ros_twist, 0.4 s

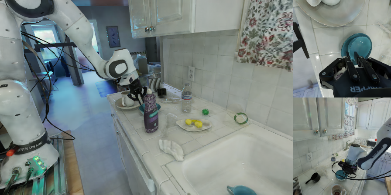R 568 58 93, 25 -5 -97, 95 -16 25, 22. Camera 187 -693 476, 45 80 -39, 85 -52 -8

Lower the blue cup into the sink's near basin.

twist: {linear: {x: 0.012, y: -0.003, z: -0.063}, angular: {x: 0.00, y: 0.01, z: 0.00}}
gripper: {position: 0.022}
